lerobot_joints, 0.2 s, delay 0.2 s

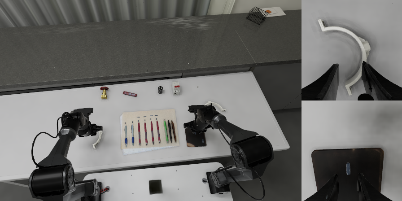R joints 13 88 -42 -1 48 19, 236 -232 40, -1 -1 -100, -7 -100 1, 20. L joints 1 79 -45 -4 43 2, 261 294 87, 27 1 -96, 2 -100 0, 29. Camera -109 9 942, 52 -2 -85, -8 -100 -2
{"right_j1.pos": 13.1, "right_j2.pos": 87.5, "right_j3.pos": -42.0, "right_j4.pos": -0.9, "right_j5.pos": 47.7, "right_j6.pos": 19.3, "right_grip.pos": 20, "left_j1.pos": 1.3, "left_j2.pos": 79.3, "left_j3.pos": -44.9, "left_j4.pos": -4.4, "left_j5.pos": 43.1, "left_j6.pos": 2.2, "left_grip.pos": 29}

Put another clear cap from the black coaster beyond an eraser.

{"right_j1.pos": 13.1, "right_j2.pos": 88.5, "right_j3.pos": -41.5, "right_j4.pos": -1.1, "right_j5.pos": 46.1, "right_j6.pos": 19.5, "right_grip.pos": 20, "left_j1.pos": 1.3, "left_j2.pos": 79.3, "left_j3.pos": -44.9, "left_j4.pos": -4.4, "left_j5.pos": 43.1, "left_j6.pos": 2.2, "left_grip.pos": 30}
